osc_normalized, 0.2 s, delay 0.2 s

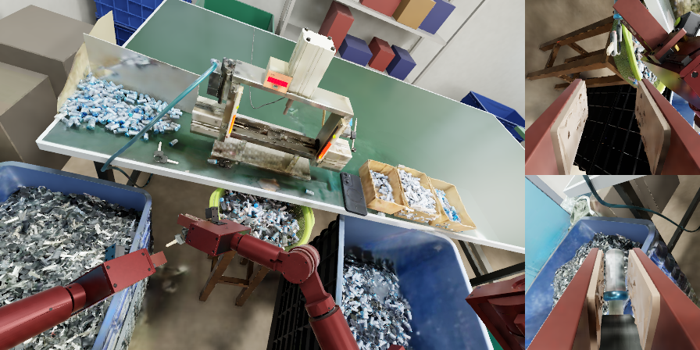R 612 -171 21, 78 47 -42, 14 -78 -62, 12. L 528 -75 61, 25 -77 -59, -13 -63 77, 27. Base. Head -34 56. Camera 349 -36 583, 44 -52 -74, -47 -83 31

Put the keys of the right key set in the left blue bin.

[-0.037, 0.022, -0.008, 0.075, 0.010, -0.013, 1.00, 0.000, 0.000, 0.000, 0.000, 0.000, 0.000, 0.27, 0.000, 0.000, 0.000, 0.000, 0.000]
